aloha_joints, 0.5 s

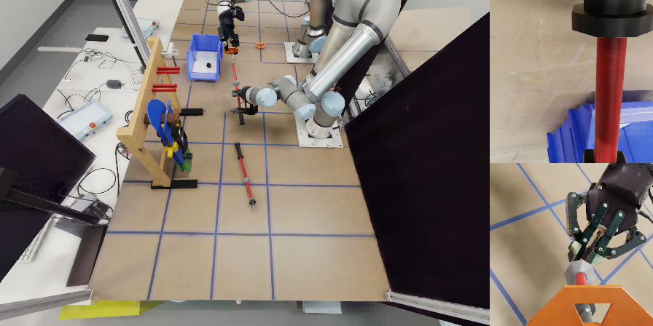R joints 103 -72 91 -108 -36 222, 512 96 291, -18 79 -59, 57 57 59, 74. L joints -57 -85 -139 -50 34 -70, 475 258 172, 41 -72 -56, 91 36 22, 13. Camera 453 1085 914, -2 -47 -88, -100 -1 3
[-1.001, -1.488, -2.419, -0.877, 0.595, -1.214, 0.14, 1.791, -1.258, 1.594, -1.889, -0.630, 3.881, 0.84]

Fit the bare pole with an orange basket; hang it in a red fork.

[-1.001, -1.488, -2.419, -0.877, 0.595, -1.214, 0.00, 1.842, -1.216, 1.619, -2.024, -0.630, 3.967, 0.39]
